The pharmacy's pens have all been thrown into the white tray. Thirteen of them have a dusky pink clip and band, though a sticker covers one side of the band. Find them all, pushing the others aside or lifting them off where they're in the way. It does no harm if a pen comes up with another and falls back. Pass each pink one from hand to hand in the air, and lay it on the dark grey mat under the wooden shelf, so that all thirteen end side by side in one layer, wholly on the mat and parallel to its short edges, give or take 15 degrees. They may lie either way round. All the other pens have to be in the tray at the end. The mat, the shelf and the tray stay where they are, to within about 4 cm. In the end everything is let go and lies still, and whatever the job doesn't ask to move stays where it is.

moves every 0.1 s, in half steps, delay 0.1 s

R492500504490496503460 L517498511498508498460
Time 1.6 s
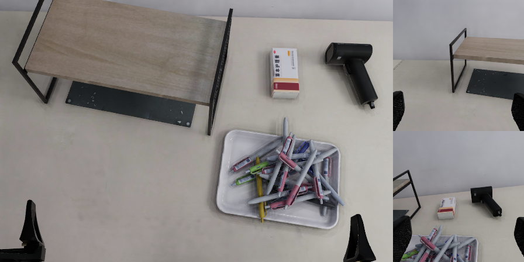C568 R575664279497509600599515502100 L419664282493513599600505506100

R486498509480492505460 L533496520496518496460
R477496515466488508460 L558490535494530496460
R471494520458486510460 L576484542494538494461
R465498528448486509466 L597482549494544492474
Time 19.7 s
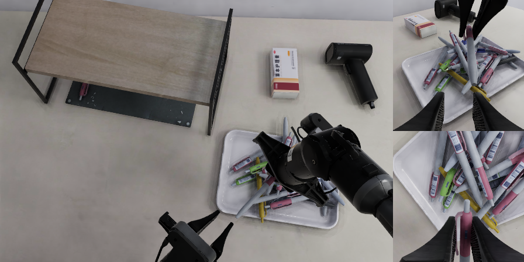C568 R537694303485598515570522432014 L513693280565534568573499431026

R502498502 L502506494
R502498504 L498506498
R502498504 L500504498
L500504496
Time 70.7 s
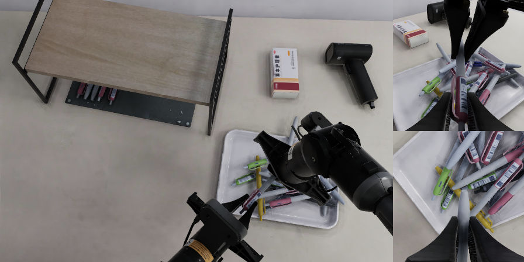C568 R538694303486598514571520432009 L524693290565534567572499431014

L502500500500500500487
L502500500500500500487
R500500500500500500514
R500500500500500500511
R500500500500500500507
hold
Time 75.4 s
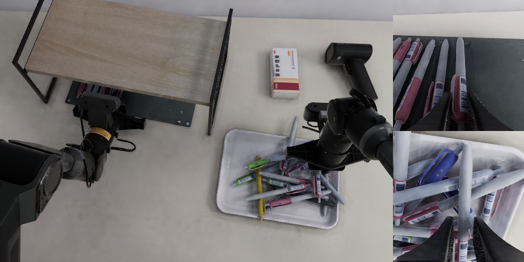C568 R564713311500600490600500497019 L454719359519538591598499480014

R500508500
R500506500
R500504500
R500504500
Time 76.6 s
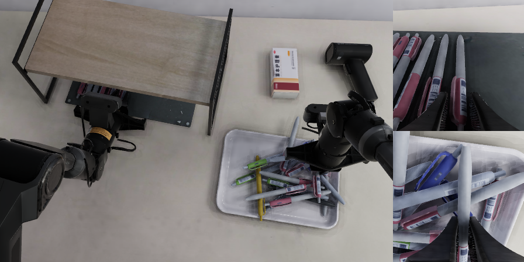C568 R564715312500600491600500496009 L454720359519539590598500479020

R500472500502500502491 L491474446
R496448500506502504491 L491462408
R494426502510502505491 L496454386502502498500
R476418495511516509491 L529450376504510498506
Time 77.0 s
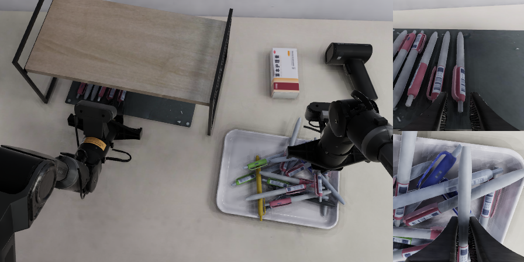C568 R564711312499600493600500495009 L452716349519540589598500479020

R459418490511528513491 L555450377504516496506
R437434483511544515491 L592454387504522496500
R423450476511554517491 L611458396504524496500
R414464471509560518491 L623462401504526496500
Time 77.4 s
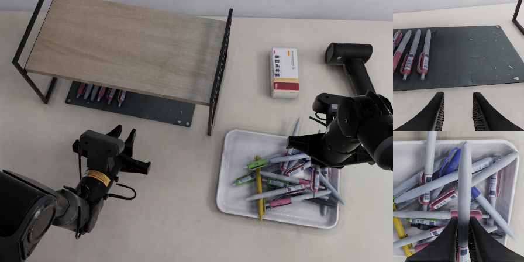C568 R560701311495600500598505482009 L461709331528539588595500470026

R412470473509562518491 L623466401502524496500
R415470479511560517491 L621470401502524498500
R421470480511558517491 L619474399500526500500
R433474484509548516491 L617476400500526502500
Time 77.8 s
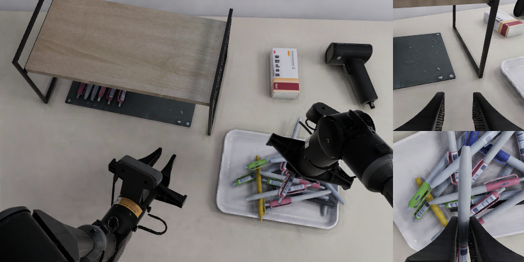C568 R547697306490599506586512451009 L484702315543536583589499454026

R445476487507538512491 L621474403500526500500
R464482494506522508491 L623472405500526500500
R480486497504512506491 L623472405500526500500
R490488501504504504491 L604478418500522500500
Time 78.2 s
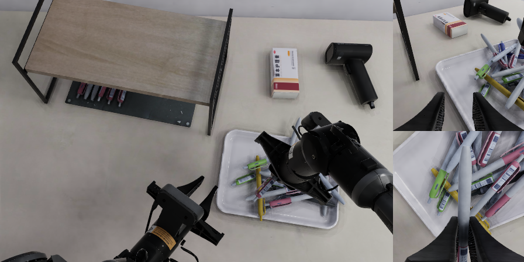C568 R539695303487598512572518432009 L505697299557535575580499440026

R492488500 L586482431500518502500
R492488500 L548492459498510502500
R492488500 L521498481
R494490500 L504502494
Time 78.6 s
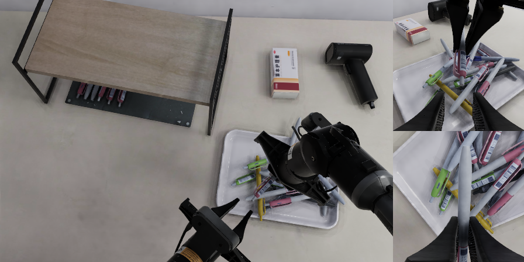C568 R538694303486598513570519431009 L521693287565535567571500430026

R496494500
hold
hold
hold
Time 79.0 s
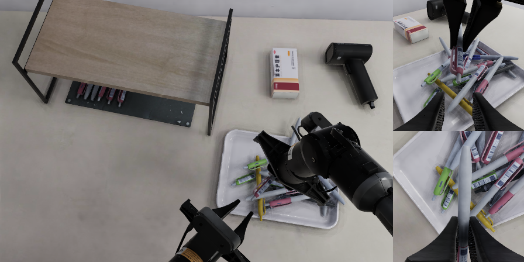C568 R537694303486598514570520432009 L521693286565536567572500430026

hold
hold
L515502515502500498500
L530500530
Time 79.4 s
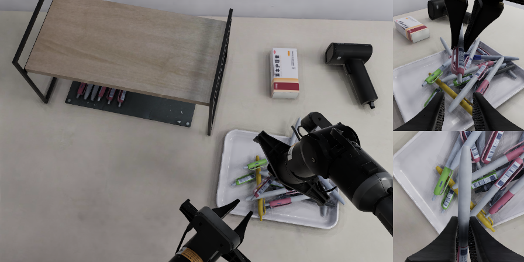C568 R537694303486598514570520432009 L521693287565536567572499431026

L540502542504500498500
L543508546
L534510538
L528510529
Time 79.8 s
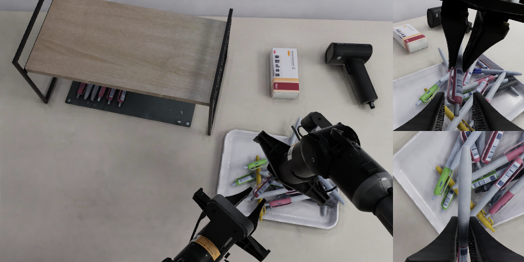C568 R537694303486598514570520432009 L528692293565533568573498431026

L515512517
L506512508
L500512504
L498510502
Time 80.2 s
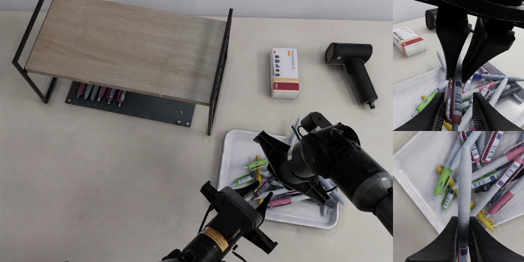C568 R537694303486598514570520432009 L530692295565533568573498431026

L498510502
L500510502
L498508502500502502474
L498506502500502500474
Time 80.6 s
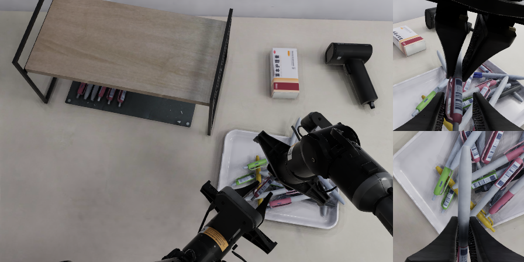C568 R538694303486598514571520432009 L530693296565533568572499431020

L502502498500502500486
L502502496500502500486
L502502496500502500487
R498500500500500500514
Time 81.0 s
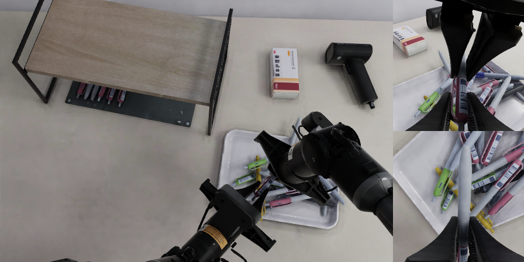C568 R538694303486598514570520432009 L530693296565533568572499431014

R498500500500500500511
R498500500500500502507
hold
hold
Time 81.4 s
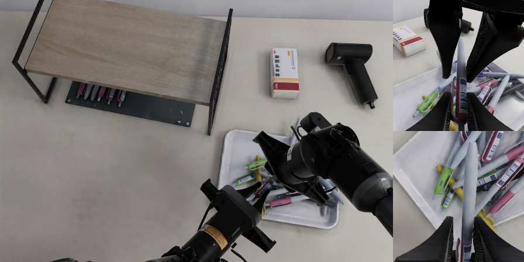C568 R537694303485598514570520432019 L530693296566533567571500430014

hold
R508476498 L475514489498496500490
R512450491500500498500 L455528478498494502490
R519456487496508496500 L409528481492482504490
